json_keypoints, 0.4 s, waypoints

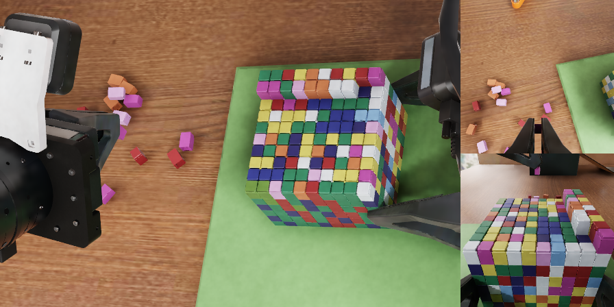R 326 10 28, -2 99 -14, 100 2 0, 81. L 316 188 87, 72 -14 -68, -19 -98 0, 6. Camera 25 -203 698, 37 41 -83, 18 -91 -37
{"right": {"points": [329.3, -108.9, 44.4, 276.1, 8.8, 28.4, 376.6, 11.1, 28.0]}, "left": {"points": [229.1, 204.6, 168.9, 313.2, 175.5, 87.4, 318.1, 201.2, 87.5]}}

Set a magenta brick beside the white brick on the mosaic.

{"right": {"points": [329.0, -108.9, 44.5, 277.2, 8.9, 28.5, 375.5, 11.0, 28.1]}, "left": {"points": [235.8, 69.9, 193.0, 326.1, 57.7, 114.0, 326.3, 81.0, 114.1]}}
